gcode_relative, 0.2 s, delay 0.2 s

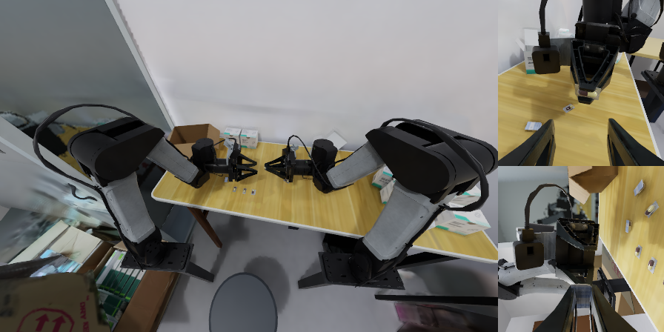R 285 -43 125, 8 99 -9, -4 -8 -100, 15. L 286 13 118, 7 -99 -11, -98 -9 15, 46. Camera -83 -11 553, 65 7 -76, 7 -100 -4

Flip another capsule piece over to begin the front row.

T1 G91 G1 X0.2 Y-0.2 Z-0.7 A0.1 B0.0 C-0.2 S7.6
T2 G91 G1 X1.0 Y0.4 Z-0.5 A0.2 B0.3 C0.3 S47.6
